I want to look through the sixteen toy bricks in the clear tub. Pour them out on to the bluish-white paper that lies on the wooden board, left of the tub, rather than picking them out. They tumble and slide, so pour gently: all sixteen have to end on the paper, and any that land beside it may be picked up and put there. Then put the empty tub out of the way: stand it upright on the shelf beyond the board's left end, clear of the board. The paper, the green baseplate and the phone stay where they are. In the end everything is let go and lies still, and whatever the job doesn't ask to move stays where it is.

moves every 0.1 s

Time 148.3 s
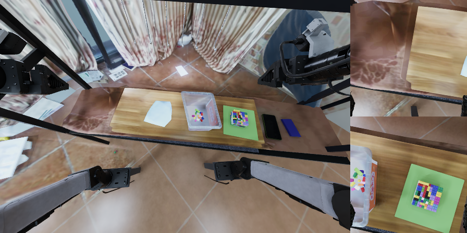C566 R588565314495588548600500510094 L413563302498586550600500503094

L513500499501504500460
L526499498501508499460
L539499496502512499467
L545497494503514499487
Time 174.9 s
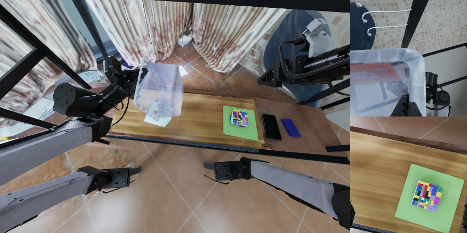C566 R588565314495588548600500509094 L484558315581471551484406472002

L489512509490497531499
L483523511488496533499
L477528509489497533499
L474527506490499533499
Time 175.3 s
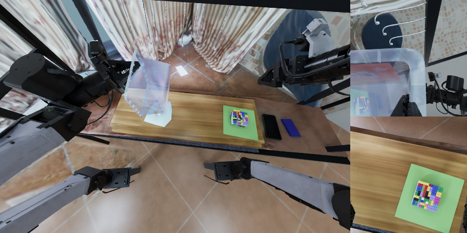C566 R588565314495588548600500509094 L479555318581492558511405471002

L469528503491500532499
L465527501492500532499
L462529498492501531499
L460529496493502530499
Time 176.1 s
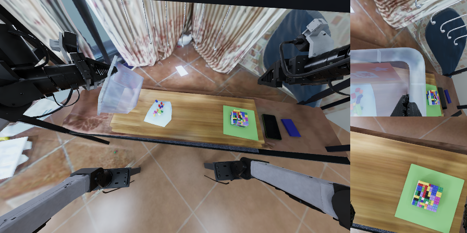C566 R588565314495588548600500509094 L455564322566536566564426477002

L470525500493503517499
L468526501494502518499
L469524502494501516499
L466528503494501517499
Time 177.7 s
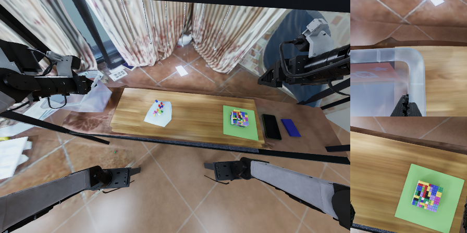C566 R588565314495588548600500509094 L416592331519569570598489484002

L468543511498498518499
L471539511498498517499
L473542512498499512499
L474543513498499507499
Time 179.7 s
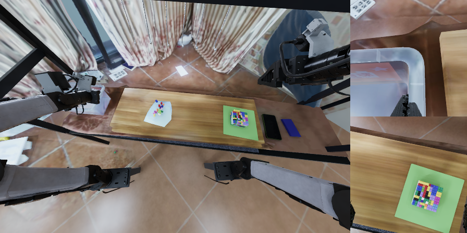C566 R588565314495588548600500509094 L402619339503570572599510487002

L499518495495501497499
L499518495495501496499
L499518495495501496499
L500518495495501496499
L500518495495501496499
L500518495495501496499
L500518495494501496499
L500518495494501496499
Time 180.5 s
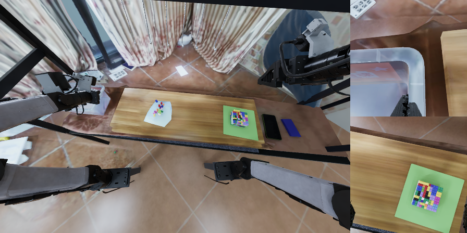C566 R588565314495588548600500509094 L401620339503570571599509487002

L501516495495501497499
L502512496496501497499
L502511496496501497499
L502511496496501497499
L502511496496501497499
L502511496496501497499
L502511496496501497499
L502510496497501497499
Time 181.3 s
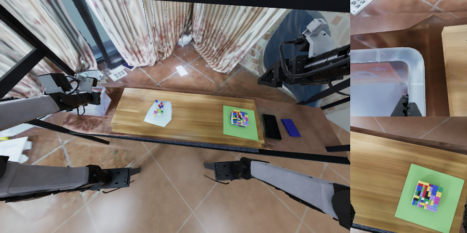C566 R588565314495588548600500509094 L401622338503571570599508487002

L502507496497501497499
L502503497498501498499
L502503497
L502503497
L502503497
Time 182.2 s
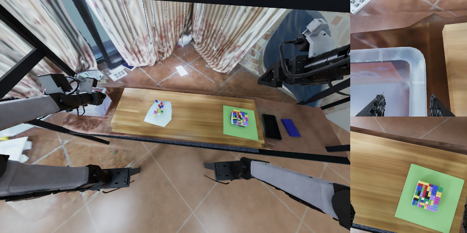C566 R588565314495588548600500509094 L401623338503571570599508486041

L504503497498501498500
L504504497498501498500
L503503497498501498500
L504504497498501498500
L504503497498500497500
L503493492498500497500
L502483487498500497500
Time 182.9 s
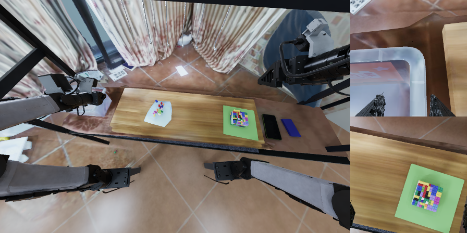C566 R588565314495588548600500509094 L401623338504572569599508486041

L503463477498500497500
L503442470
L506432469501505498500
L509434470501510497500
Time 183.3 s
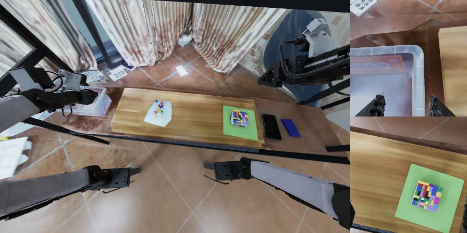C566 R588565314495588548600500509094 L400610332503571570599509487041

L513452470498517495500
L518468470496523493500
L523475472496527493500
L527475473497530492500
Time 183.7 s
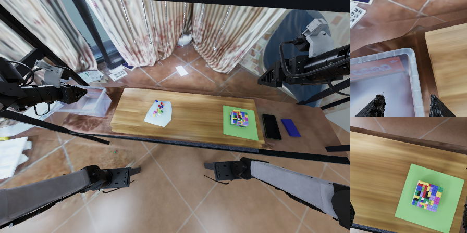C566 R588565314495588548600500509094 L399595326517569570595509469041

L531476475498531492500
L533479476497531491500
L536485475497531490500
L538486475497531490500
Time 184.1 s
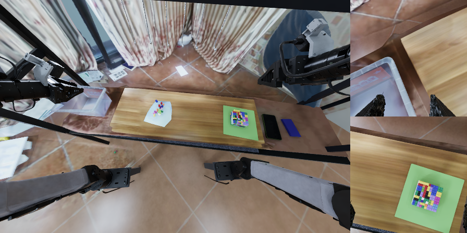C566 R588565314495588548600500509094 L404589322537568563582508444041

L540488474497530490500
L542488475497530489500
L535490479496522490500
L535492480496519490500
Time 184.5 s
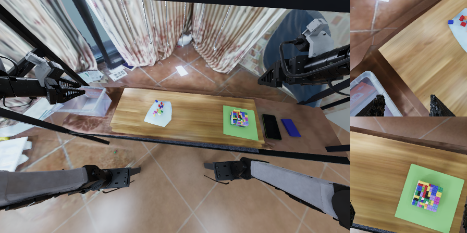C566 R588565314495588548600500509094 L410587320551567554567508427041

L535493482496517490500
L536492484496517490500
L533492486496515491500
L529493486495512491500
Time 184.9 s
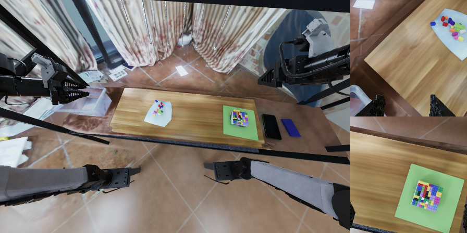C566 R588565314495588548600500509094 L416587318560566545555507417041

L527493487495510491500
L526493488495509491500
L526493488495509491500
L525493488494509491500
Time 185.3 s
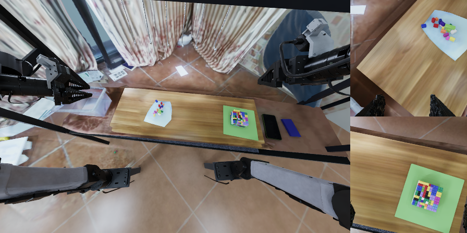C566 R588565314495588548600500509094 L419587317564565541548507413041

L522493489494506491500
L519493489494504492500
L517492489494503492500
L516492489493502492500
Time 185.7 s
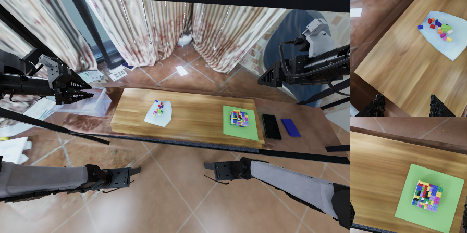C566 R588565314495588548600500509094 L420587317565565539545508411041

L516492489493502492500
L516492490493502492500
L516492490493502492500
L516492490493502492500
L516493490493501492500
L516493490493501492500
L515493490493501492500
L515493490493501492500
L515493490493501492500
L515493490493501492500
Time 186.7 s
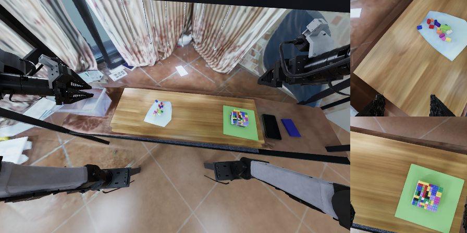C566 R588565314495588548600500509094 L420587317565565539545508411041

L515493490493501492500
L514494491493501492500
L510495492494500494500
L507497493495500495500
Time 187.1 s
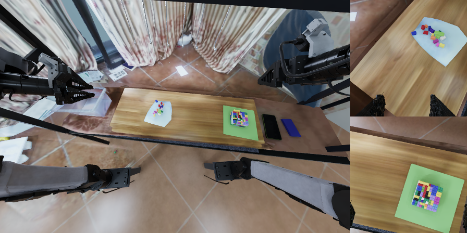C566 R588565314495588548600500509094 L423586316569563536544504410041

L505499494495500496500
L504499494496500497500
L503499495496500497500
L503499495496500498500
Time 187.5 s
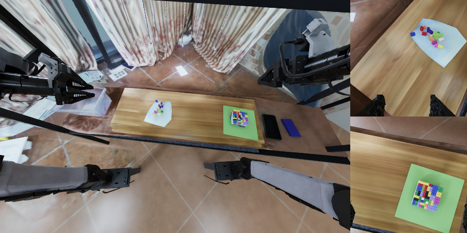C566 R588565314495588548600500509094 L423585315569562536544503410041

L503499495496499498500
L503500495496499498500
L503500494496500498500
L503500494496500498500
L503500495496500498500
L503500495496499498500
L503500495496499498500
L503500495496500498500
L503500495496500498500
L503500495496500498500
L503500495496500498500
L503500495496500498500
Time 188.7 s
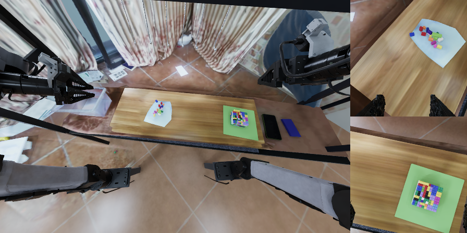C566 R588565314495588548600500509094 L424585315570562535544502410041

L503500495497500498500
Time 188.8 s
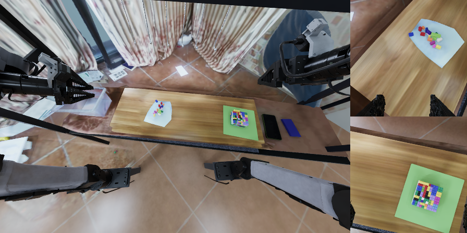C566 R588565314495588548600500509094 L424585315570562535544501410041

done
